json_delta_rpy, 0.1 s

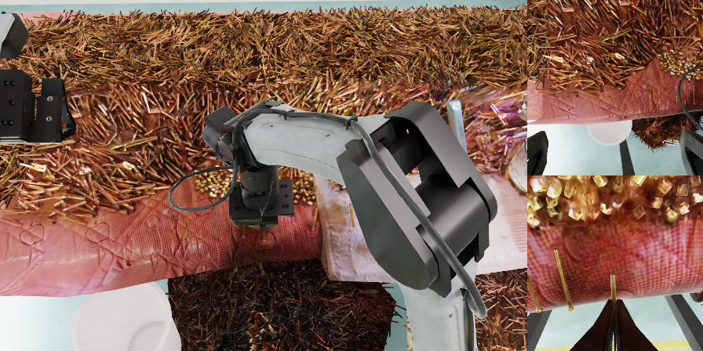R 282 1 27, -6 -5 -100, 1 -100 4, 3. L 274 277 313, 44 -1 -90, -1 -100 0, 98. Camera -30 6 671, 54 -1 -84, -2 -100 0

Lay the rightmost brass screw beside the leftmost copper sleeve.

{"right": {"position": {"x": 0.5, "y": 0.4, "z": 0.7}, "grip": 0.01}}
